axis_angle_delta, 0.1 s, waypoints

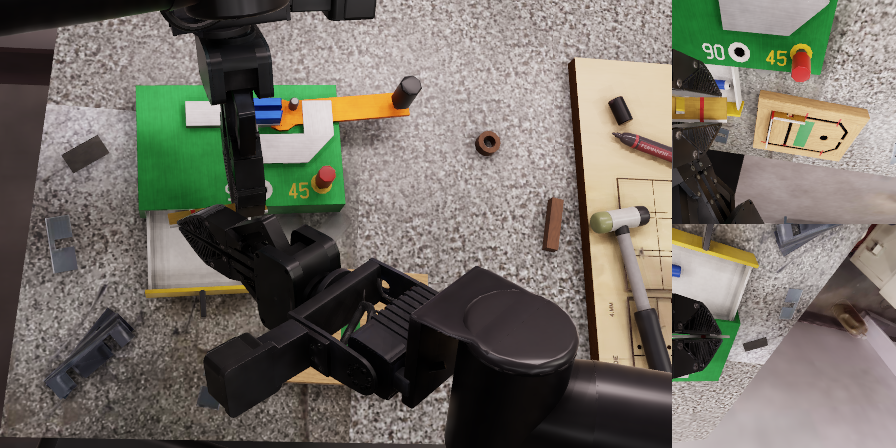R 318 105 100, 28 74 -61, 61 35 71, 2. L 359 71 98, -61 -36 -71, -61 -35 71, 23. Camera 142 55 866, 28 -9 -96, 30 -94 18

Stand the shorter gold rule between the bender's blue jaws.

right position: -0.1 0.0 0.0; rotation: -0.28 0.96 -0.05 0.7; gripper: 0.0
left position: 0.0 0.0 0.1; rotation: 0.83 -0.11 0.54 0.2; gripper: 1.3
